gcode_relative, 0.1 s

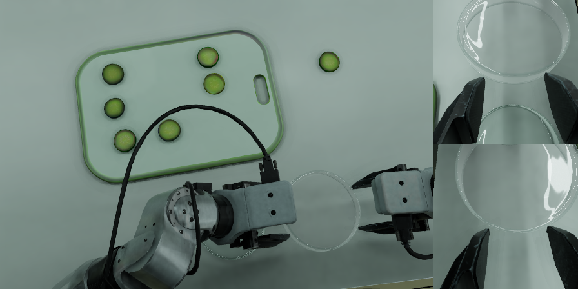R 162 -185 46, 1 67 -74, 100 -2 -1, 49. L 164 -70 56, -1 -73 -68, -100 -1 3, 49. Camera 106 19 711, 24 -3 -97, -11 -99 0

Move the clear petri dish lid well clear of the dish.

T1 G91 G1 X0.2 Y-12.7 Z-1.6 A0.0 B0.0 C0.0 S48.2
T2 G91 G1 X0.4 Y-12.5 Z-0.8 A-0.4 B-0.1 C-0.1 S48.1
